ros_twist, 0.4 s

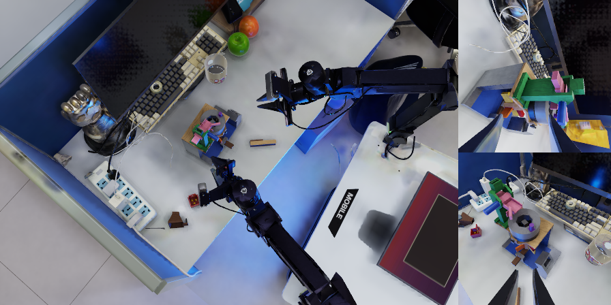R 415 -97 259, 72 48 -49, 55 -83 -1, 14. L 447 120 205, 87 -31 -38, 23 -42 88, 45. Camera 269 337 1332, 14 -23 -96, -86 -50 0

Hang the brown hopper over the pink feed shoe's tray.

right_twist: {linear: {x: -0.066, y: -0.093, z: 0.022}, angular: {x: 0.00, y: -0.02, z: -0.29}}
right_gripper: {position: 0.014}
left_twist: {linear: {x: 0.004, y: 0.042, z: -0.028}, angular: {x: -0.07, y: 0.25, z: 0.24}}
left_gripper: {position: 0.064}
